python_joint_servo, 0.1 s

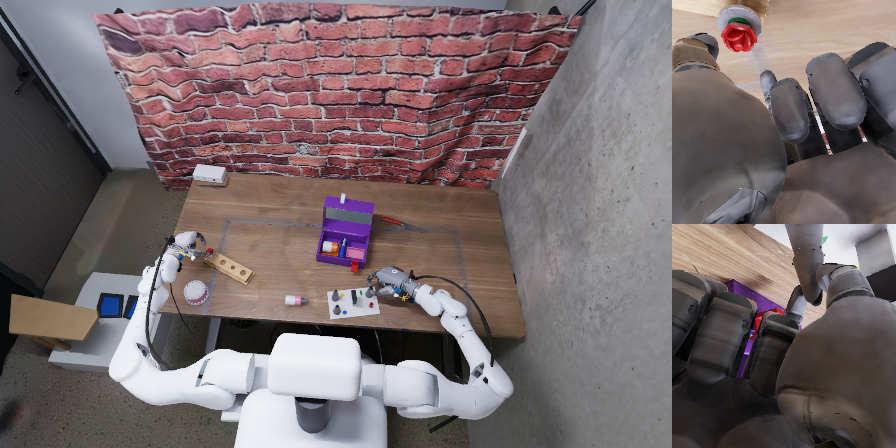R joints -56 -61 -25 -97 -17 31 12, 448 -150 61, -6 44 -90, -95 -30 -8, 12, tips -56 -153 231, -54 -173 231, -28 -144 134, -8 -148 132, 10 -153 129. L joints 73 67 -7 -87 7 -3 -13, 541 517 104, 13 -22 -97, 85 53 0, 43, tips -71 139 220, -70 192 220, -32 146 135, -10 144 129, 6 152 117. Camera -191 -40 1440, 56 3 -83, 8 -100 2
right.servo_j([-0.975, -1.063, -0.433, -1.687, -0.305, 0.536, 0.204])
right.gripper.move(0.012)
right.move_thumb(-0.056, -0.153, 0.231)
right.move_index(-0.054, -0.173, 0.231)
right.move_middle(-0.028, -0.144, 0.134)
right.move_ring(-0.008, -0.148, 0.132)
right.move_little(0.010, -0.153, 0.129)
left.servo_j([1.277, 1.170, -0.129, -1.511, 0.130, -0.046, -0.220])
left.gripper.move(0.043)
left.move_thumb(-0.071, 0.139, 0.220)
left.move_index(-0.070, 0.192, 0.220)
left.move_middle(-0.032, 0.146, 0.135)
left.move_ring(-0.010, 0.144, 0.129)
left.move_little(0.006, 0.152, 0.117)

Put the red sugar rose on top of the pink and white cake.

right.gripper.move(0.000)
left.servo_j([1.238, 1.152, -0.082, -1.488, 0.149, -0.054, -0.207])
left.gripper.move(0.046)
left.move_thumb(-0.071, 0.140, 0.220)
left.move_middle(-0.032, 0.146, 0.134)
